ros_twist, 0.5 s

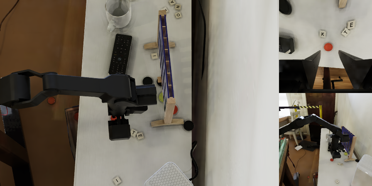R 476 -88 51, -8 1 -100, -19 -98 0, 49. Camera 437 -463 1430, 9 29 -95, 96 -29 0

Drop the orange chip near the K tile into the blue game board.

twist: {linear: {x: -0.001, y: 0.002, z: -0.014}, angular: {x: 0.00, y: 0.00, z: 0.00}}
gripper: {position: 0.050}
